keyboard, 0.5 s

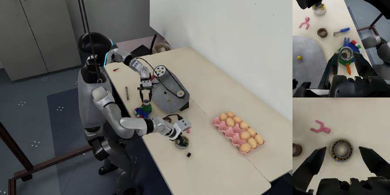R 175 812 598, 59 76 27, 39 2 -92, 80. L 0 785 838, 8 71 -70, -99 -3 -14, 35. Camera 863, 0 67 74, 100 0 0

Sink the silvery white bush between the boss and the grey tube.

R> z2 L> a1 f3 i2 x35
